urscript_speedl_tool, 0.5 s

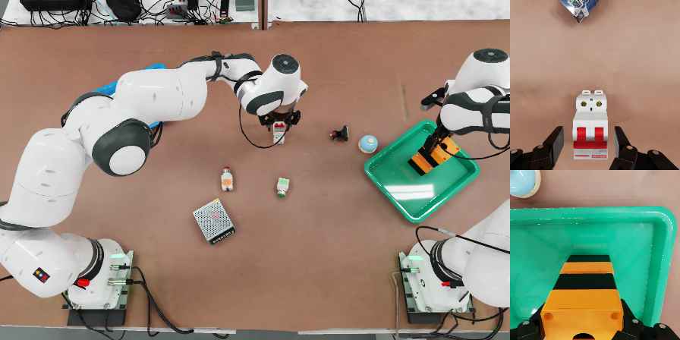R 564 939 426, 12 97 -19, 81 1 59, 73. L 58 1004 534, 0 100 0, 100 0 1, 60. Camera 1064, -2 94 35, 100 3 0

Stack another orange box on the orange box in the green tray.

speedl(in_tool([0.000, 0.000, 0.002, 0.00, 0.00, 0.00]), a=5) # right
rq_move(160) # right
speedl(in_tool([-0.001, 0.000, 0.018, 0.00, 0.00, 0.00]), a=5) # left
rq_move(85) # left
